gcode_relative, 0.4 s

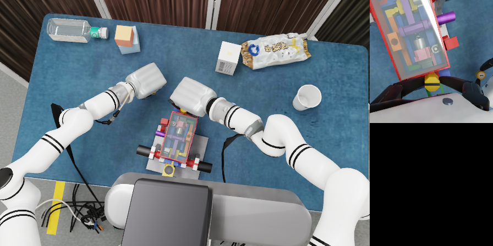R 438 14 163, -19 12 -97, 42 91 3, 20, tips -10 79 128, -8 123 134, -15 88 81, -33 87 76, -52 92 73. L 514 125 59, 1 0 -100, 72 -69 1, 23, tips -7 75 137, -5 121 143, 6 89 89, 23 90 84, 42 97 82. Camera 197 -20 1105, 21 3 -98, 13 -99 0

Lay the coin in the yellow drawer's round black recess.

T1 G91 G1 X0.1 Y0.8 Z-0.1 A-0.1 B-0.3 C-7.3 S1.2
T2 G91 G1 X-0.6 Y0.5 Z-0.1 A0.0 B0.0 C0.0 S0.0
